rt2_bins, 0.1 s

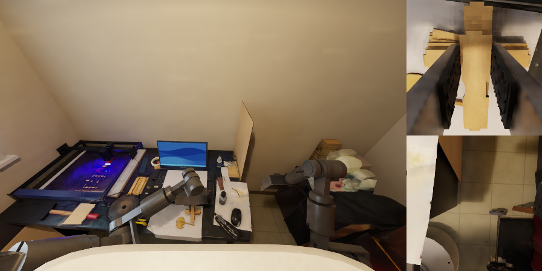R 468 -366 181, 35 0 -94, -1 -100 0, 94. L 429 66 45, 1 0 -100, 4 -100 0, 20. Base. Camera 57 0 828, 81 0 -58, 0 -100 0

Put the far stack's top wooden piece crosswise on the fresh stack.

0 128 128 128 128 128 128 1 129 128 128 128 128 128 211 128 128 128
